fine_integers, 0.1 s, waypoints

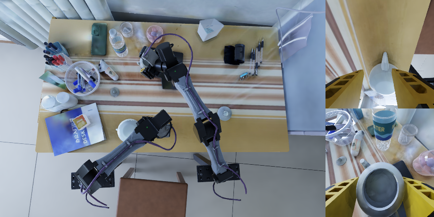R 540 12 103, 33 63 -70, 85 -52 -7, 73. L 237 22 92, 7 6 -100, -99 12 -6, 51. Camera 225 -36 1173, 9 -1 -100, -5 -100 1
54033,1160,10258,-22460,-12145,-8866,7322,23661,2242,9193,-20222,22854,-7,5124

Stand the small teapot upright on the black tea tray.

55081,1541,6623,-22553,-12691,-9291,3218,22351,3513,8435,-20145,22782,1361,5093
